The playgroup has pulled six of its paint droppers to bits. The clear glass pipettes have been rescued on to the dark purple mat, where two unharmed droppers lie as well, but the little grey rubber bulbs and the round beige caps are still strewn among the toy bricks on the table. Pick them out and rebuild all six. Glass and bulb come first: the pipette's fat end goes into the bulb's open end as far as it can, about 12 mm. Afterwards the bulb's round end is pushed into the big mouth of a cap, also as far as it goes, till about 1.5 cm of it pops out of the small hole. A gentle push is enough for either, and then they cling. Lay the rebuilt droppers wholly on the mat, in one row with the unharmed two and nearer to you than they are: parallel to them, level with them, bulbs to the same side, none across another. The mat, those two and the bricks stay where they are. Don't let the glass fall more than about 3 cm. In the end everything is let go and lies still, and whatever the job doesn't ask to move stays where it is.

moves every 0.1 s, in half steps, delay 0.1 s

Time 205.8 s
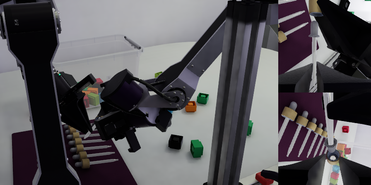C527 R477606420440549564461413530021 L475601399562574474578438506005

hold
hold
R497502492
R497502486
R497502482
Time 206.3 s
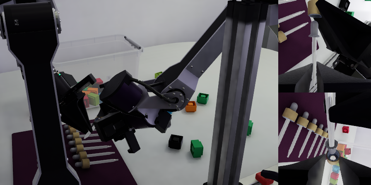C527 R477606419440548564461413530021 L475601399562574474578438506005

R497500482
R497498484
R497496486
R497496486
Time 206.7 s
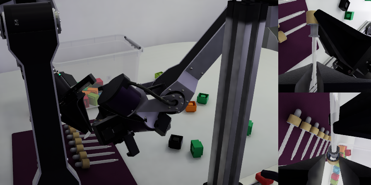C527 R477606416440548564461413530021 L475601399562574474578438506005

R497496484
R497496484
R497496484
R497496484
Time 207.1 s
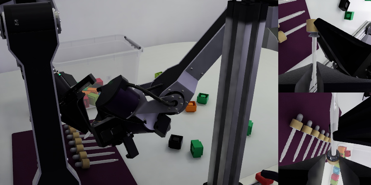C527 R476606414440549564461413530021 L475601399562574474578438506005

R497496484
R497498484
R497496484
R495496482
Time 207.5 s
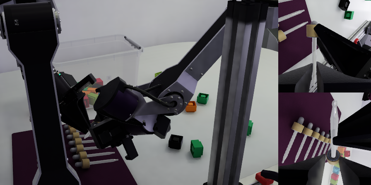C527 R476605412441548565461413529021 L475601398562574473578437506005

R495496480
R495496480
R497496486
R497498492
